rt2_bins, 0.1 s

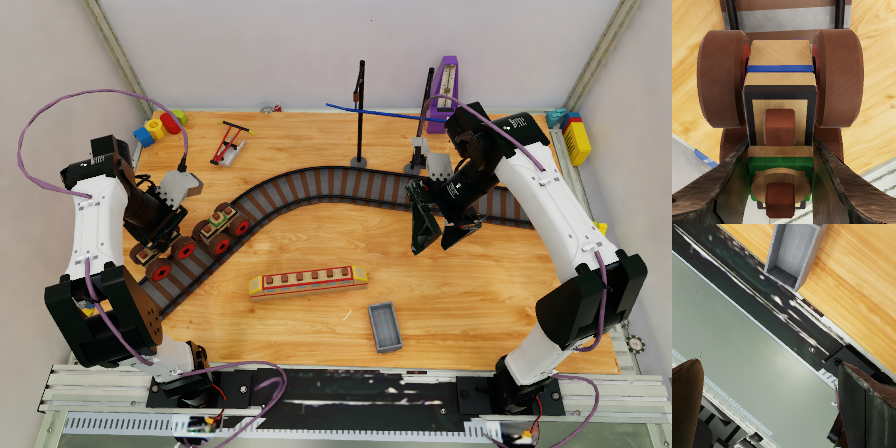R 212 -132 236, -12 51 -85, 38 -77 -51, 73. L 260 391 151, 22 -16 -96, -68 -73 -3, 31. Camera -178 10 953, 51 3 -86, 2 -100 -2

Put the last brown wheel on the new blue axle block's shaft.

0 128 128 128 128 128 128 44 128 128 123 129 128 127 199
